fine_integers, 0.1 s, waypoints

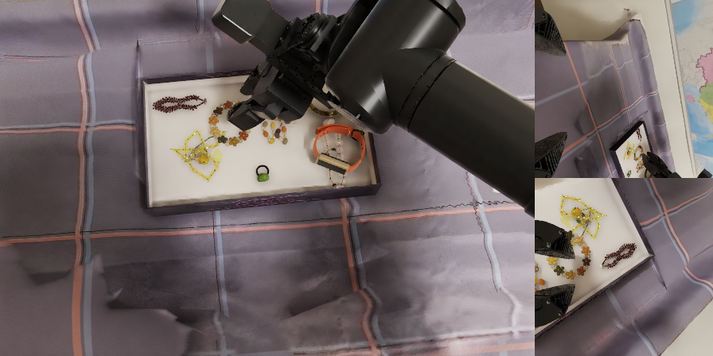R 567 30 35, 25 44 -86, 86 -50 0, 32. L 266 445 207, 75 -29 -59, -36 -93 0, 92. Camera 167 26 859, 33 -3 -94, -8 -100 0
56721,3033,3534,-24254,-13901,-6630,3229,26584,44539,20723,26148,-4885,13285,9240

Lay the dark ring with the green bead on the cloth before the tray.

56971,2968,4725,-24212,-13917,-6764,3184,26584,44539,20723,26148,-4885,13285,9240
